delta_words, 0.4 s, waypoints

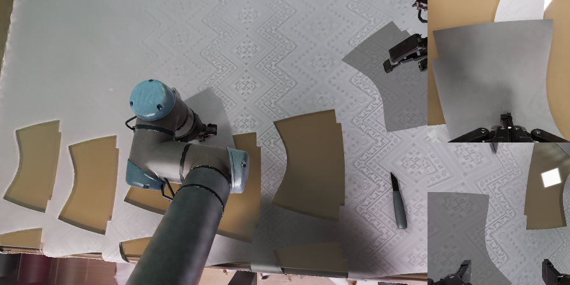R 271 679 291, -40 91 -5, -91 -41 -12, 87. L -200 789 186, 5 100 0, -100 5 3, 0. Camera 806, -20 96 20, 98 21 0

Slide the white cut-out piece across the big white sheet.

R right 0 open 1 L left 17 down 1 near 2 tipaway 0
